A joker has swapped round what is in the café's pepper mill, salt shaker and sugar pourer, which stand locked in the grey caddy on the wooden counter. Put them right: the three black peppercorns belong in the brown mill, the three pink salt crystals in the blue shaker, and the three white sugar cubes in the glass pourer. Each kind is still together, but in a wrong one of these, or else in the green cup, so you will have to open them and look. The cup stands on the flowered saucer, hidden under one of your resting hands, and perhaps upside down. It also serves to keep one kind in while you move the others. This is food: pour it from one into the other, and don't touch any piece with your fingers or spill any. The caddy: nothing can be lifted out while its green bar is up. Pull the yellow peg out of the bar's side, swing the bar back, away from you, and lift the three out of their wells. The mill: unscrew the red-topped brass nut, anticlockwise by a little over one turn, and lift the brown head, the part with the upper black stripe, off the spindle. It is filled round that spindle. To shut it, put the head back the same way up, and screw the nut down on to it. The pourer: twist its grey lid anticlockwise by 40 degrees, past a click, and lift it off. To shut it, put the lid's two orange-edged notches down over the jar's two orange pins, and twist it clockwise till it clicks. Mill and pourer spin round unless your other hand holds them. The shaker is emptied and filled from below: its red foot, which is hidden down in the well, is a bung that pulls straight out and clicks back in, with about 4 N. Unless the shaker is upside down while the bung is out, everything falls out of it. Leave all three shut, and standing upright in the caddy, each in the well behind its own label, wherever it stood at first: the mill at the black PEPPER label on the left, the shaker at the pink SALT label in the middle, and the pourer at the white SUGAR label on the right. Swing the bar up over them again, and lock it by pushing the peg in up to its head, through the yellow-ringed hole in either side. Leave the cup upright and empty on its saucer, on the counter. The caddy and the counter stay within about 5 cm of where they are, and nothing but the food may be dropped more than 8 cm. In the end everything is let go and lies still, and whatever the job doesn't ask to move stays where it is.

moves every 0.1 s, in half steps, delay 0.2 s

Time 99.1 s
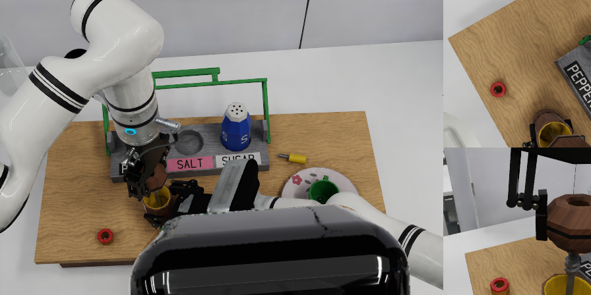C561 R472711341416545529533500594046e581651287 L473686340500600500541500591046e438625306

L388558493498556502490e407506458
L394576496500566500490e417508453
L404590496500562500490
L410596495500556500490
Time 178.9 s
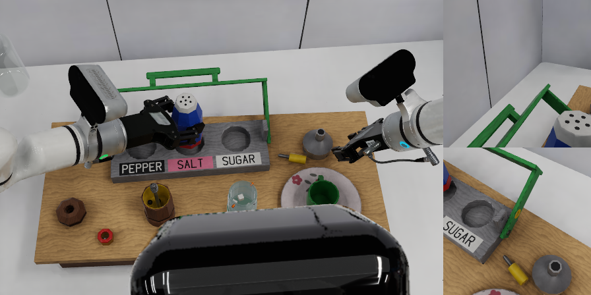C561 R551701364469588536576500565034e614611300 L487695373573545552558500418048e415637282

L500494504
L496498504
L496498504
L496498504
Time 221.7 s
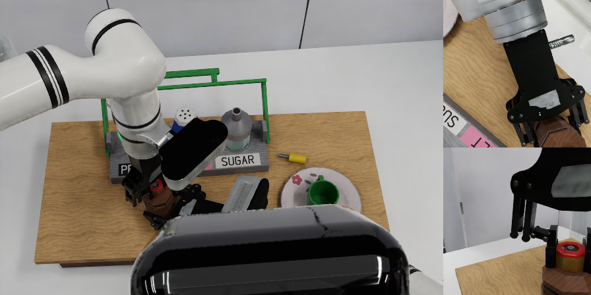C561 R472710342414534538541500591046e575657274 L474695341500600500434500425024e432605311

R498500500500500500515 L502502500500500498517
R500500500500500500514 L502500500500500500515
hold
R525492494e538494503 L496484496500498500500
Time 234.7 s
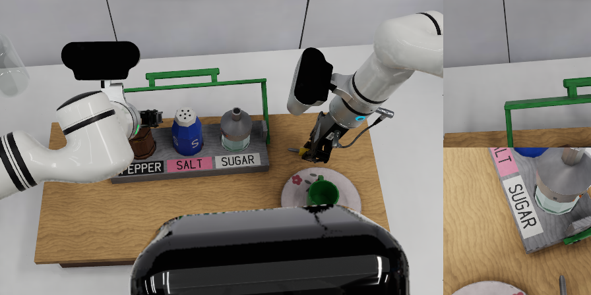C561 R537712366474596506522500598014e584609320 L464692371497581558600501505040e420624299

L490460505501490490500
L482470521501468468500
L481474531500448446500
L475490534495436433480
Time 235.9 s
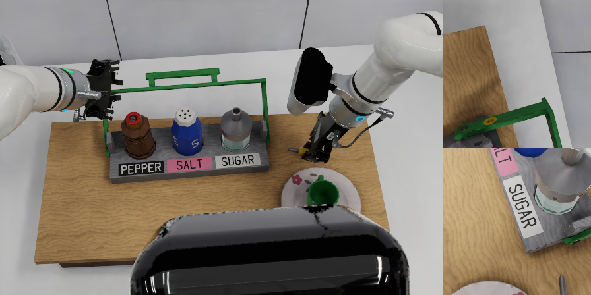C561 R537712366474596506522500598014e584609320 L456689383524579557510440579020e416634288

L504502504499496492500
L504496502
L502496502
L502496502
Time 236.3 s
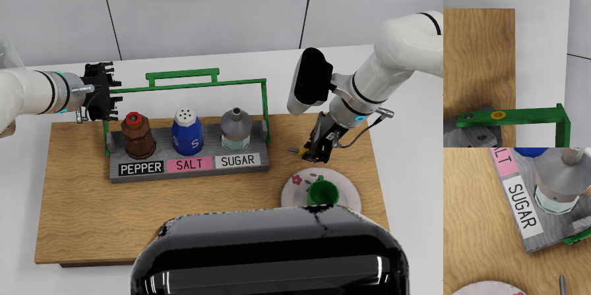C561 R537712366474596506522500598014e584609320 L455692385529577556492443582020e418636287

L502496502
L502496502
L502496502
L502496502
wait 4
R496492522522482506490 L499520514
R494484544543462511490 L500540528498500500500
R500482550552458508490 L504538526
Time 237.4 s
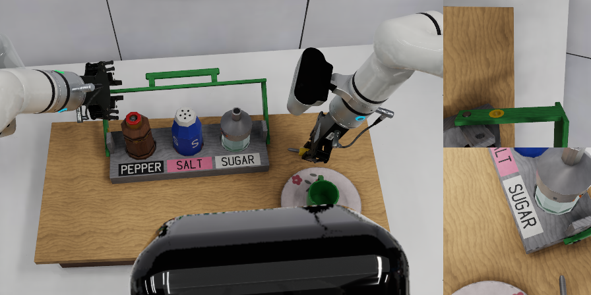C561 R537712366473596508519497598014e586609319 L455693386529577557492443582020e419636288

R502482550550464504490 L508524521
R484488529532476503490 L505512510500500498481
R473494514512492501490 L504504504500500500481
R476496502 L502498502500500500491
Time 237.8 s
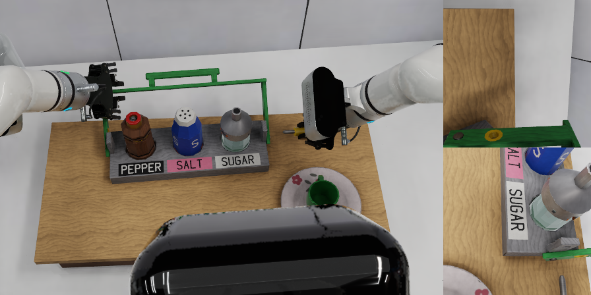C561 R535708376464588530493466594014e595609315 L455700390529578556492444582015e422635291

R486496501 L502500500500500500495
L503486488518500501495
L504472478538500503495
L503472468548500504495
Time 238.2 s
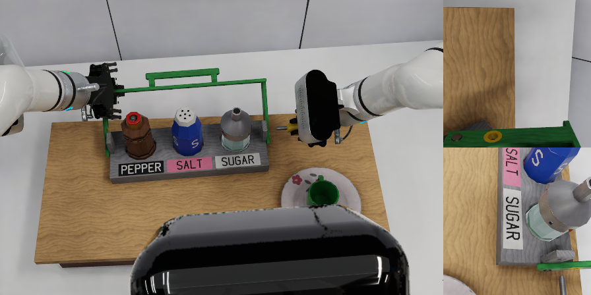C561 R532708376462587532492463592014e595609315 L455699390528577558493442581006e423637289

L503472464552500504495
L503474460554500504495
L504476456552498502495
L504480454552498502495
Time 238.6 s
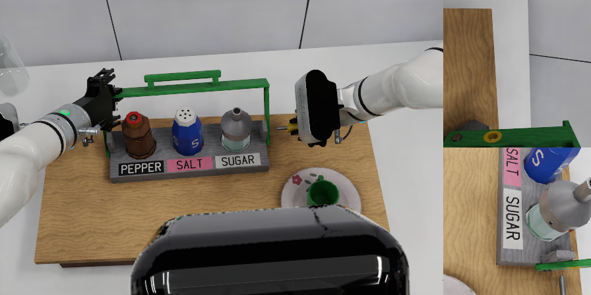C561 R532708377462587532491463592014e595609316 L456693384527554580496418557006e421649267

L504484452552498502495
L504490456546500504495
L503492460540500503495
L504496470528500502495
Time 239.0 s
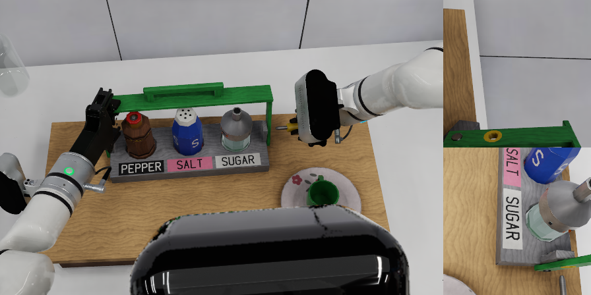C561 R532708377463587532491463592014e595609316 L457689376525521594498403522006e421652251

L504498480520500502495
L503500484516500501495
L503500486516500501495
L503500492508502501495
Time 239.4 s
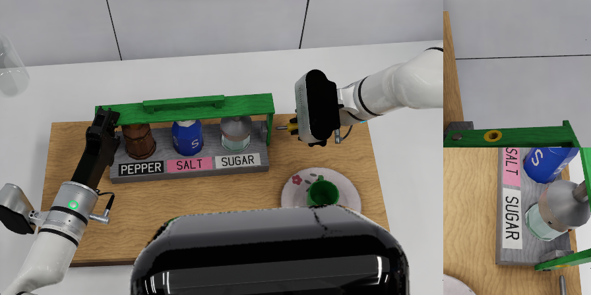C561 R532708377463587532491463592014e595609316 L457688370525503597500400503006e422652251

L504500496
L502502498
L502502496
L502502496
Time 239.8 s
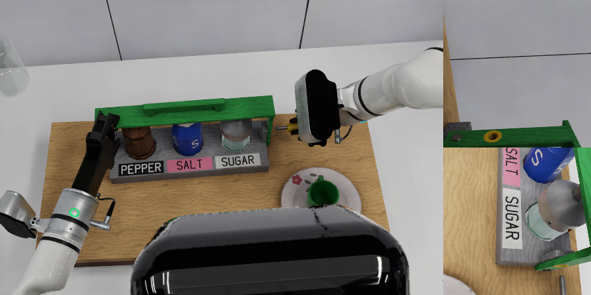C561 R532708377463587532491463592014e594609316 L457688369525498597500400498006e424653252

L502502496
L502502496
L502502498
L502502498
L502502496
L502502496
L502502496
L502502496
R490502499 L502502496
R480502498
R474500496
R476498498
R474494496
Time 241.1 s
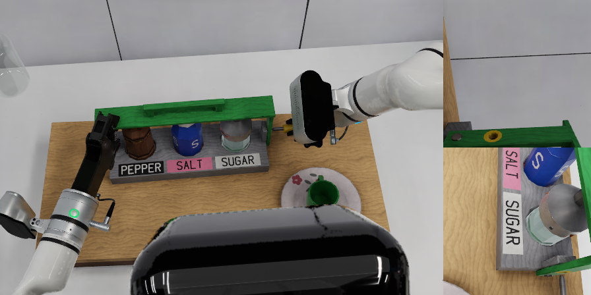C561 R530708376463587532492463593014e593609316 L457688369525498597500400498006e424653252

R466492495
R460490495
R452488492502498506490
R456488492501498508490 L504500500
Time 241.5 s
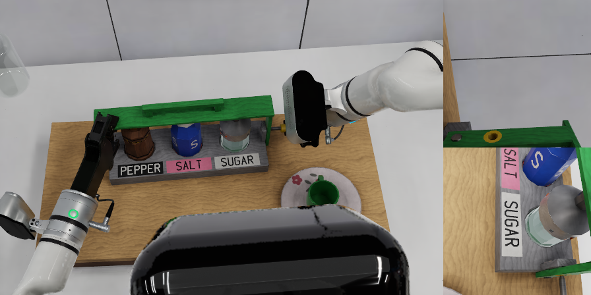C561 R529708377466588532491463593014e591608317 L457688369525498597500400498006e423653252

R458488493501494508490 L506500500
R459488491499496508490 L506502500
R459488491499498510490 L508502501
R461488491499498508490 L508500503
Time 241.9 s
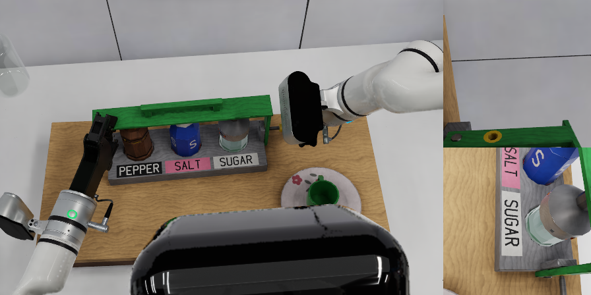C561 R529708377467588533491463592014e590608318 L456688369525498597500400498006e423653252

R461488491499498508490 L508500503
R460488493501496508490e498510498 L508502501
R460488493501496510490e500510498 L508502501
R461490491499496510490 L508500503
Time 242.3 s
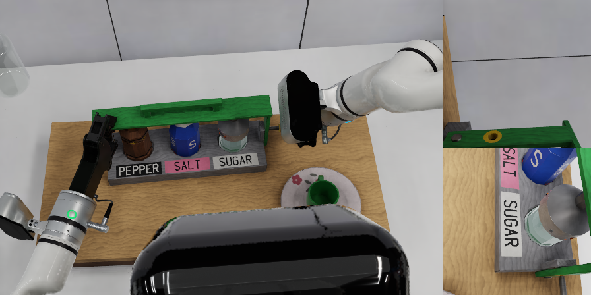C561 R529708377467589533491463592014e590608318 L456688369525498597500400498006e423653252

R461488491499498510490 L508500503
R461488491499498510490 L508502501
R461488491499496508490 L510502501
R461488491499498508490 L510500503
